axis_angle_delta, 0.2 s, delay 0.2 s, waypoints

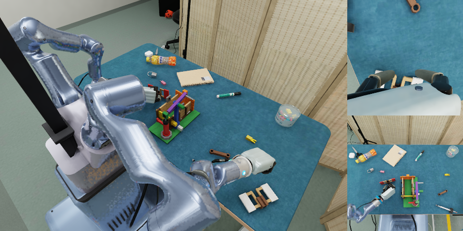R 323 -483 105, 11 3 -99, 98 -18 10, 34, tips -6 69 134, -4 125 141, -12 86 85, -30 85 81, -49 91 78. L 411 129 43, 82 24 -52, 27 -96 0, 34, tips -8 67 135, -6 124 142, 5 86 86, 23 87 81, 41 93 79. Camera -130 -521 780, 49 47 -73, 68 -73 0

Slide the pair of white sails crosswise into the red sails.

right position: -0.8 -2.3 -0.9; rotation: -0.36 0.40 -0.84 5.8; gripper: 4.1; thumb: 0.0 0.0 0.0; index: 0.0 0.0 0.0; middle: 0.0 0.0 0.0
left position: -0.1 0.0 0.0; rotation: -0.01 0.66 -0.75 0.1; gripper: 3.9; thumb: 0.0 0.1 0.0; index: 0.0 -0.1 0.0; ring: 0.0 0.0 0.0
